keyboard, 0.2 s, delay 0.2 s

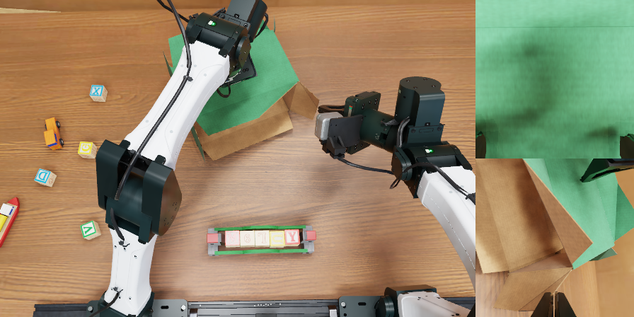R 155 681 333, -66 49 57, 3 -74 67, 0. L -46 714 428, -13 92 36, 93 -1 37, 76. Camera 882, -1 94 33, 100 1 0

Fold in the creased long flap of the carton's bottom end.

-
